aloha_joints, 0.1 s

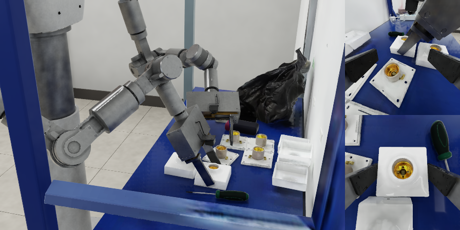R joints 139 -100 -138 -76 6 97 52, 504 -43 24, 51 -2 -86, -5 -100 0, 86. L joints -102 -78 131 -101 -57 50 45, 489 62 67, 21 -87 -45, -97 -22 -1, 93. Camera 635 -953 604, -24 88 -41, 97 26 0
[-1.777, -1.355, 2.294, -1.756, -0.998, 0.866, 0.793, 0.99, 2.425, -1.744, -2.415, -1.329, 0.112, 1.684, 0.901, 0.91]

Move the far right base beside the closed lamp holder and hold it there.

[-1.777, -1.355, 2.294, -1.756, -0.998, 0.866, 0.793, 1.00, 2.436, -1.770, -2.406, -1.288, 0.113, 1.682, 0.903, 0.74]
